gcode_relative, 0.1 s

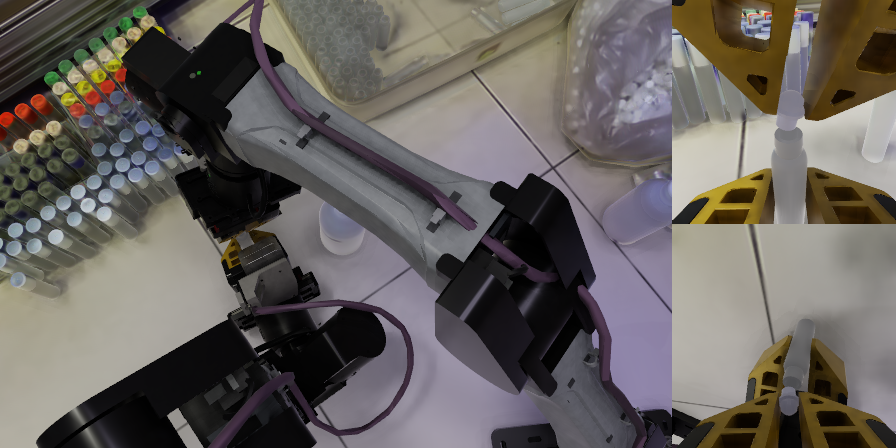R 278 99 87, -20 16 -97, 37 -90 -23, 10. L 271 100 33, 93 36 -13, 36 -93 -1, 14. Camera 104 15 701, 26 -3 -97, -11 -99 0

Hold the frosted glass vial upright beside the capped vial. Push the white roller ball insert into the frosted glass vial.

T1 G91 G1 X-0.2 Y-0.4 Z-1.5 A0.0 B0.0 C0.0 S6.2
T2 G91 G1 X0.0 Y0.0 Z0.0 A0.0 B0.0 C0.0 S0.0
